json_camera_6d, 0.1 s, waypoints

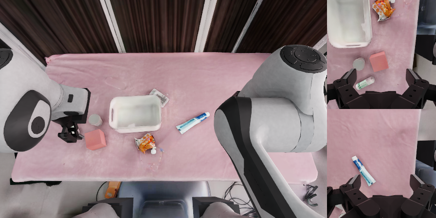R 231 46 576, 3 39 92, -2 92 -39, 85. L -272 50 586, 4 39 92, 2 92 -39, 85. Camera 862, -3 -39 -92
{"right": {"position": [0.231, 0.046, 0.576], "rotation": [0.999, 0.008, -0.037, -0.022, 0.920, -0.391], "gripper": 0.085}, "left": {"position": [-0.272, 0.050, 0.586], "rotation": [0.999, -0.033, -0.025, 0.021, 0.919, -0.394], "gripper": 0.085}}

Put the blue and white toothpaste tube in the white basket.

{"right": {"position": [0.225, 0.045, 0.598], "rotation": [0.999, 0.008, -0.037, -0.022, 0.920, -0.391], "gripper": 0.082}, "left": {"position": [-0.272, 0.050, 0.586], "rotation": [0.999, -0.033, -0.025, 0.021, 0.919, -0.394], "gripper": 0.085}}
